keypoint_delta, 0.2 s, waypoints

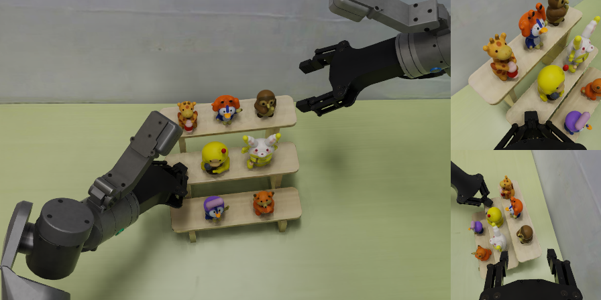R 112 681 448, -76 64 10, 13 0 99, 56. L -65 797 376, 48 61 63, 79 1 -61, 0. Camera 905, 0 89 46, 100 0 0

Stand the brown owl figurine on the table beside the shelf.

R500500500501500505500500496 L499504498499502499498502499
